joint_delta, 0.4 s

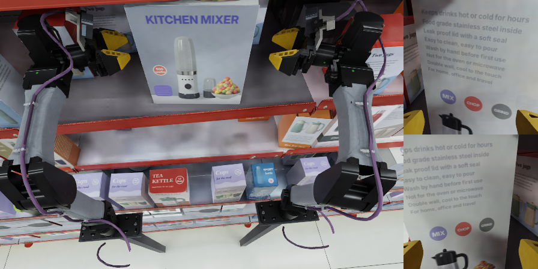R joints -16 76 83 -10 -86 -1, 314 -228 453, 34 94 0, 94 -34 -4, 69. L joints 3 88 93 -8 82 0, 353 159 452, 18 -98 -1, -98 -18 6, 67. Camera -155 -6 840, 51 -3 -86, -8 -100 -2

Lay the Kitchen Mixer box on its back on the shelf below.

R525546546531489518499 L480574592497541507499
